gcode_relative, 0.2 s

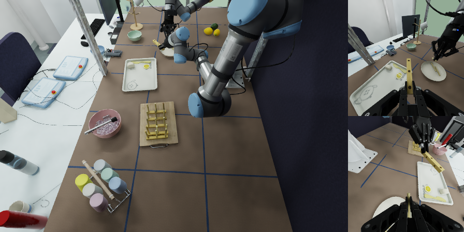R 469 -240 203, 5 57 -82, 95 21 21, 8. L 494 -23 247, 47 -58 -66, -77 -63 0, 18. Camera 357 1109 1015, 3 -57 -82, -100 -4 -1

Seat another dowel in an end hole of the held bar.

T1 G91 G1 X11.7 Y16.7 Z30.0 A8.7 B1.6 C-6.3 S0.5
T2 G91 G1 X0.0 Y0.0 Z0.0 A0.0 B0.0 C0.0 S0.2
